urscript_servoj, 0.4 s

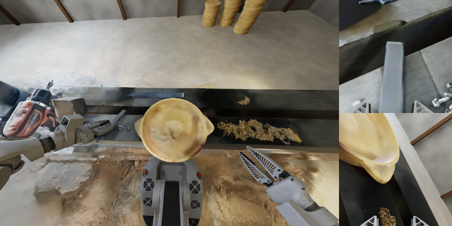R joints -122 -45 20 -115 -11 9 22, 274 -302 110, 85 39 -35, 50 -40 77, 32. L joints 64 45 9 -80 -16 46 -43, 413 365 19, 60 -33 -73, -47 -88 1, 41. Base. Camera 215 2 563, 45 4 -89, 4 -100 -2
servoj([-2.1357, -0.7807, 0.3467, -2.0108, -0.1869, 0.1530, 0.3845]) # right
rq_move(186) # right
servoj([1.1184, 0.7916, 0.1578, -1.4018, -0.2875, 0.8113, -0.7527]) # left
rq_move(167) # left
set_base([0.000, 0.000, 0.0000])

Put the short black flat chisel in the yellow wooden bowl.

rq_move(184) # right
servoj([1.1190, 0.7907, 0.1591, -1.4022, -0.2859, 0.8081, -0.7515]) # left
rq_move(171) # left
set_base([0.000, 0.000, -0.0003])
